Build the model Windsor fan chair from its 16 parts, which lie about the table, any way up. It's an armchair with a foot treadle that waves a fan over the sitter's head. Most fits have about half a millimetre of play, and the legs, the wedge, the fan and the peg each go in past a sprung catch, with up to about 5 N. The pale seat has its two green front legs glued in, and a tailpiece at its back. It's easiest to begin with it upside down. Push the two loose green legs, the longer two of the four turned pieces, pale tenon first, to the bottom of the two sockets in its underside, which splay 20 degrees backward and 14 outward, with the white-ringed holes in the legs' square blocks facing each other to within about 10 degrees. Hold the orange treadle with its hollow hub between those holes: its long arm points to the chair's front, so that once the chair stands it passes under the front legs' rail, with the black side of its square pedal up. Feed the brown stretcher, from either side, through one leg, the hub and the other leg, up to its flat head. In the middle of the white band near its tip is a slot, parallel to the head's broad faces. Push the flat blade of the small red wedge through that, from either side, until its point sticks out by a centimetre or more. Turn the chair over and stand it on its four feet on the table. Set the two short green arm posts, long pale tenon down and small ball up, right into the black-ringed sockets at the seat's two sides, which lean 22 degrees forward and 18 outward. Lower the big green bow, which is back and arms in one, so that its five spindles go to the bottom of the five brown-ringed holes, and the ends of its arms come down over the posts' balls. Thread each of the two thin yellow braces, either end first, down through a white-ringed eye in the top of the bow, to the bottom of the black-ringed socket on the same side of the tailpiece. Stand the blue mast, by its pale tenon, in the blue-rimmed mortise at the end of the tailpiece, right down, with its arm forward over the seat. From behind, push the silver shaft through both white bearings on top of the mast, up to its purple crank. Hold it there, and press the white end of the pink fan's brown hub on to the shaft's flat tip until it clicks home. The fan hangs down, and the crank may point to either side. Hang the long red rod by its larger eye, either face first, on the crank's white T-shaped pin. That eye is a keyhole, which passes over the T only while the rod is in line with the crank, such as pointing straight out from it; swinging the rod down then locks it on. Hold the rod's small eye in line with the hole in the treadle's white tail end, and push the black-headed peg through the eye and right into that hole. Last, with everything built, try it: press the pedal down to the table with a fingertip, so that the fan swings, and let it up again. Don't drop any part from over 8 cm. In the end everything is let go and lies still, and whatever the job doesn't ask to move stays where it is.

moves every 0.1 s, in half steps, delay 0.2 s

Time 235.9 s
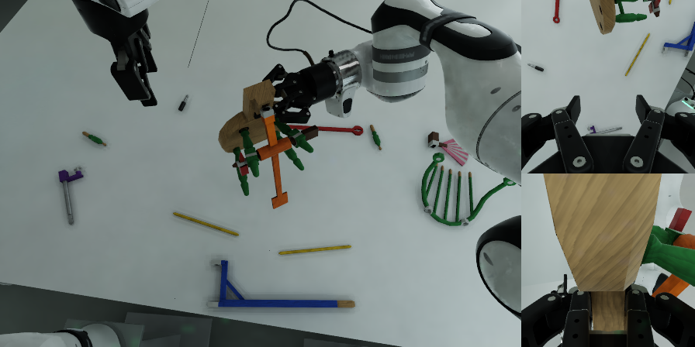C563 R500611344410501457542517411027e588572264 L460590337499600502513503401069e410546231

R502500477511512504490 L475518498502480498500
R503500479511512504490 L479518497502480498500
R503496479507510505490 L484516499504484497500
R501492482505506503490 L489514498504488497500
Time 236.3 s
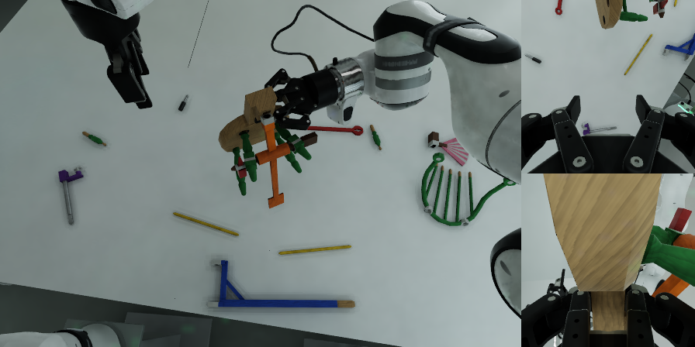C563 R501613343408501462537524410027e589569261 L456591337499600502522502403069e410546229

R501490484 L494512499504492499500
R500490488 L496512499504494499500
R500490490 L496512501504494499500
R500490490 L496512501504494499500
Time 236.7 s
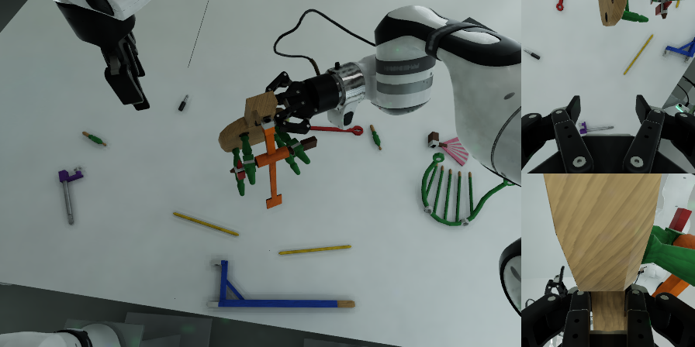C563 R501614342407500464535526410027e589567259 L455591336499600502525502403069e410546228

R500490490 L496510501
R501492492 L496506499
R503496493
hold
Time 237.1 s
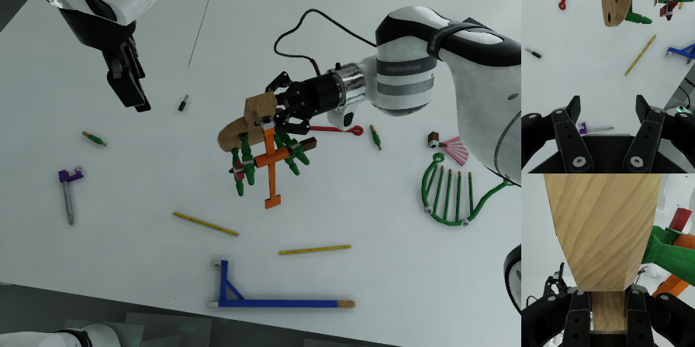C563 R501613341407500464534527410027e589566258 L455593336499600503527503404069e410546227

R502502502
R501504504
R499504504
R499502504
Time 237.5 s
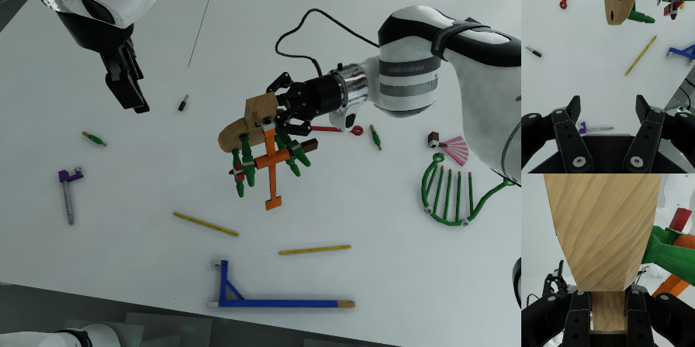C563 R501612340406500465534527410027e589565256 L454593336499600504528504404069e410546225

R499502504
R499502504
R499502504
R499502504
R499502504
R499502504
R499502504
R499502504
R499502504
R499502504
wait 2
R501510492513510504490 L482508499498484498500
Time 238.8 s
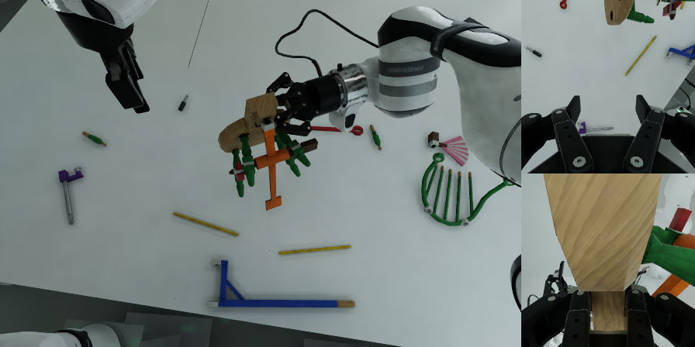C563 R501612340406500465534527410027e589565257 L454593336499600504528504404069e410546225

R503522483526518508490 L461516496498468498500
R506534475536526510490 L440526493498454498500
R510540460540532510490 L427532489498446498500
R514536447542534508490 L422534482500444500500
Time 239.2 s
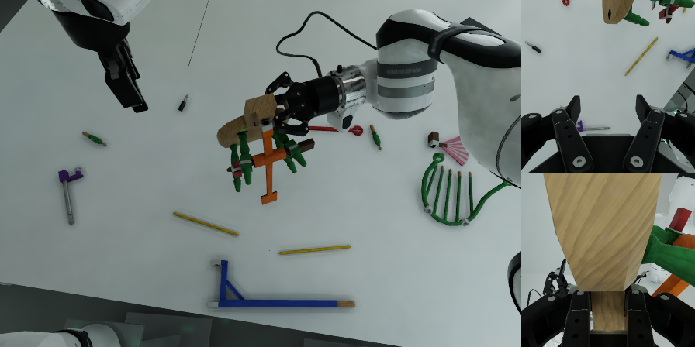C563 R500614342405500469529535411027e589565256 L452594337500600503536503407069e410546225

R517530439543534505490 L422534478502442500500
R518526434543534503490 L421534474502442502500
R520524434545534503490 L423534472504442501500
R518528434547534501490 L423536472504442501500
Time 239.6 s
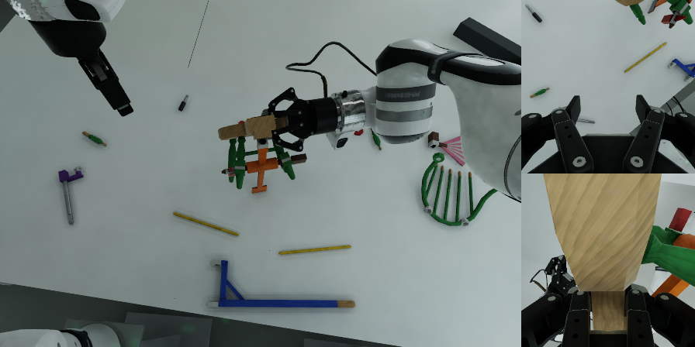C563 R501622341401499484513555417027e589560251 L442598337500600500560500420069e410546224

R518540436550534496490 L423538474504442501500
R519550438549534492490 L423542474502442502500
R519560440551536488490 L423542474502442502500
R520572444554536481490 L423544476502442502500
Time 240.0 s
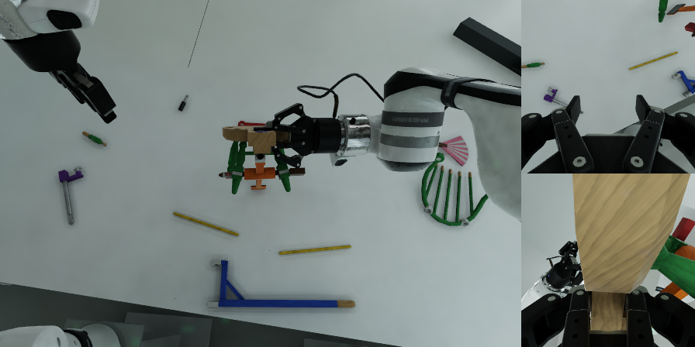C563 R502623336400495499497571429027e590554242 L431603335500600500580500440069e412547219

R522584446555538477490 L423544476502442502500
R524594448554538473470 L427544475502444502500
R527604451554538469470 L429544475502446502500
R529610453551538466469 L444536477502456502500
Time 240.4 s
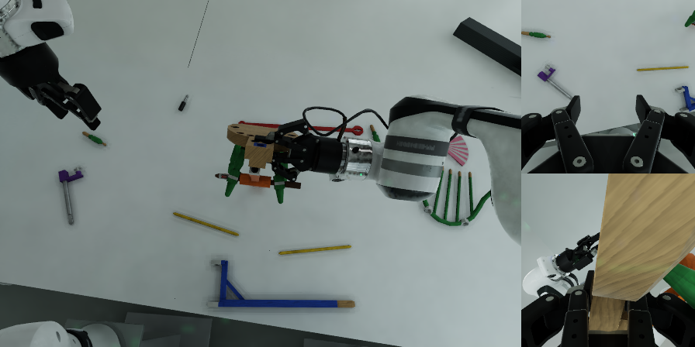C563 R502623331401491515485584448030e591550234 L420609334500600499594499465069e413548216

R528592449548534470490 L458530478502466502500
R517556443547530476490 L475518482505478503500
R511536440547526478490 L487508484505488503500
R509530440543524477490 L494502485505492503500
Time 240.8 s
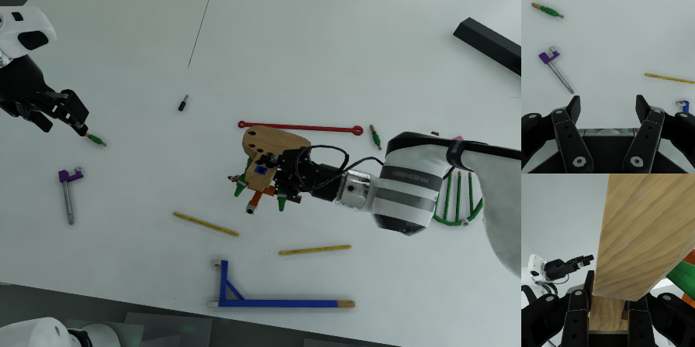C563 R505637329405498532488595470030e590549232 L413614333501600498599499484069e415549215

R509526440537518478490 L496500485503496504500
R508514446528512483490 L496500485
R507510452518506487490 L496502485
R506506459513502492490 L496502486
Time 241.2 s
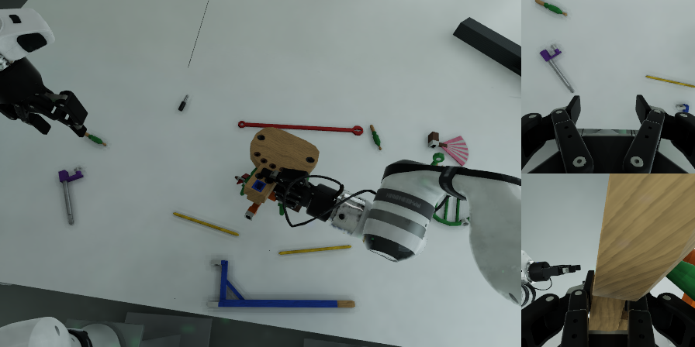C563 R506646325411498546493599491030e589549231 L412615333501600499599499488069e415549214

R504506463511498492490 L496500490
R501506465511498494490 L497500494
R499508466509496494490
R497512468508496497490
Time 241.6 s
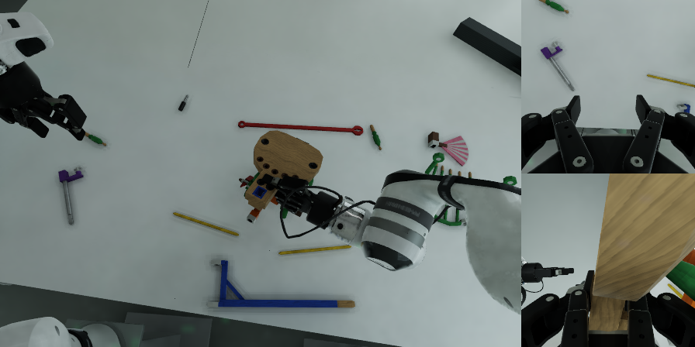C563 R507649323413500550497600496030e588549231 L411615331500600500599500489069e416550212

R495514468508496497490 L501502504
R495512470508496499490 L501502504
R495510470506496499490 L501500504
R497508470506496497490 L501500504
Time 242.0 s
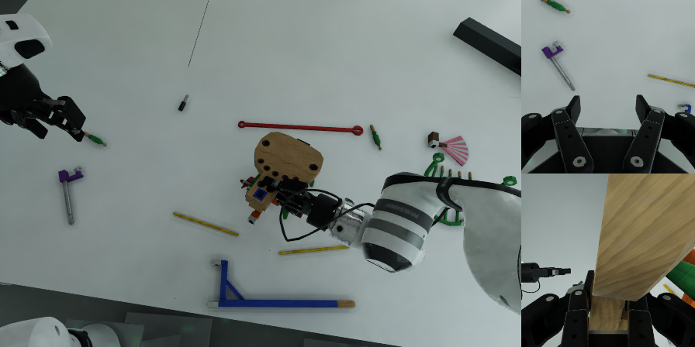C563 R507651323414500550498600498030e588549232 L411615330499600500599501490069e416550211

R498506472504496497490 L501500504
R498504472504496497490 L501500504
R498504472504496497490 L501500504
R498504472504496497490 L501500504
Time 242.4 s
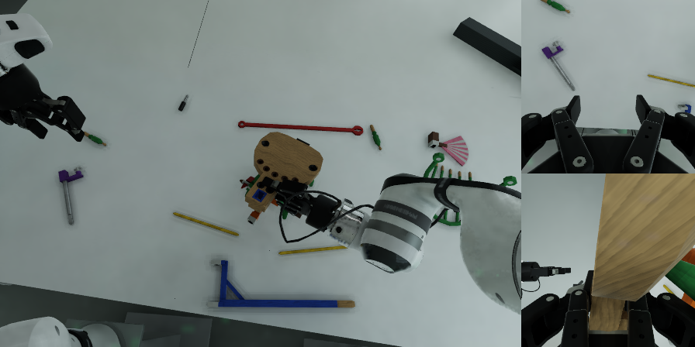C563 R507651323414499550498600498030e588550232 L411615330499600500599501490069e416550211

R498504472 L501500504
R501502478 L501500504
R501498484 L501500504
R503494491 L501500504
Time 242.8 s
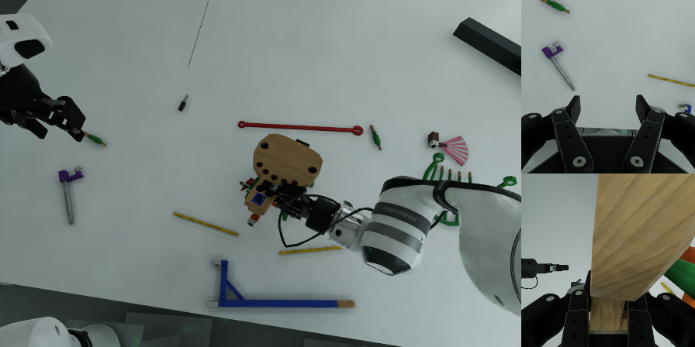C563 R506652321413499549499600499029e588550232 L411615330499600500599501490069e416550211

R504492497 L501498504
R504490499 L501498504
R504490499 L500496502
R502490500 L500496502
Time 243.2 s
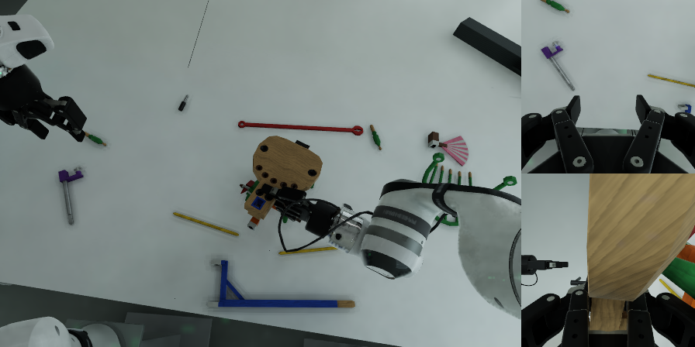C563 R506653319413499549499600500029e588550232 L411616331499600500599501490069e416550212

R502490500
R500492498
R499492496
R499494496
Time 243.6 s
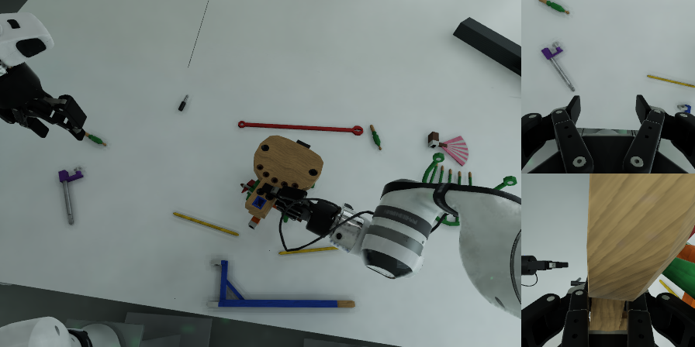C563 R507653320413499549499600500029e588550232 L411615331499600500599501489069e416550212

R499496496
hold
hold
hold
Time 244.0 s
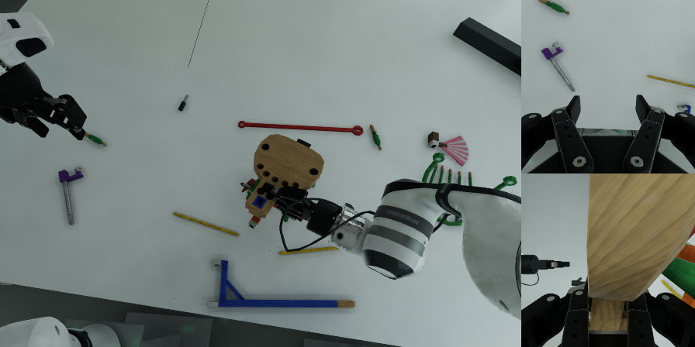C563 R507652319413499549499600500029e588549231 L411615331499600500599501489069e416550212

hold
hold
R498502502
R498502502
